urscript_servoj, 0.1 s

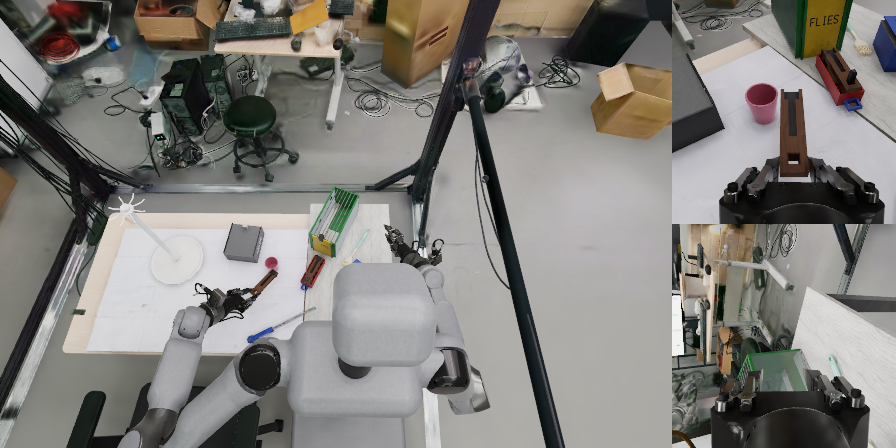R joints -70 67 25 124 115 -7 47, 507 -137 158, 82 36 -45, -41 -18 -89, 45. L joints 127 -41 -72 -120 -33 19 40, 290 346 79, 54 -44 -72, -62 -78 0, 30. Camera -105 30 1365, 47 1 -88, 1 -100 -1
servoj([-1.2264, 1.1742, 0.4447, 2.1659, 2.0076, -0.1212, 0.8230]) # right
rq_move(125) # right
servoj([2.2248, -0.7164, -1.2597, -2.1002, -0.5744, 0.3387, 0.6911]) # left
rq_move(168) # left

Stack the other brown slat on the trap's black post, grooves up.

rq_move(126) # right
servoj([2.2441, -0.7291, -1.3164, -2.1307, -0.5887, 0.3646, 0.7136]) # left
rq_move(202) # left
